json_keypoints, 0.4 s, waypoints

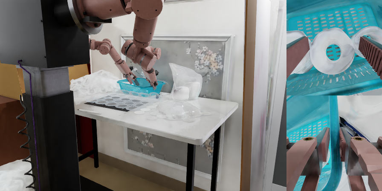R 647 -45 66, 69 22 -69, -21 -86 -47, 13. L 655 104 66, 55 -21 -81, -37 -93 -1, 73. Camera -573 -794 358, 80 55 -24, 56 -83 -1
{"right": {"points": [564.5, -70.9, 148.9, 650.4, -30.9, 73.4, 643.4, -59.2, 57.8]}, "left": {"points": [589.5, 130.0, 162.5, 638.0, 61.6, 65.1, 672.7, 147.3, 66.0]}}

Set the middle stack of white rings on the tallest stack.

{"right": {"points": [564.5, -70.9, 148.8, 649.0, -36.5, 70.3, 644.8, -53.6, 60.9]}, "left": {"points": [589.9, 129.3, 148.7, 638.9, 61.5, 51.3, 672.8, 146.4, 52.2]}}
